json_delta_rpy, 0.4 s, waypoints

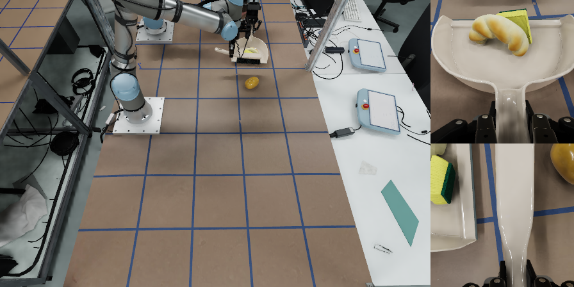R 514 -22 129, 0 -1 -100, -10 -99 1, 22. L 650 229 71, -6 -64 -77, -100 8 1, 30. Camera 420 -1092 1007, 0 48 -88, 100 0 -1

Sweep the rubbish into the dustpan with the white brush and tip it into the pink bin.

{"right": {"position": {"x": 4.2, "y": -36.2, "z": 1.9}, "rotation": {"roll": 0.3, "pitch": 0.0, "yaw": 1.7}, "grip": 0.00}, "left": {"position": {"x": -2.6, "y": -22.1, "z": 3.9}, "rotation": {"roll": 0.5, "pitch": -0.1, "yaw": 2.2}, "grip": 0.00}}
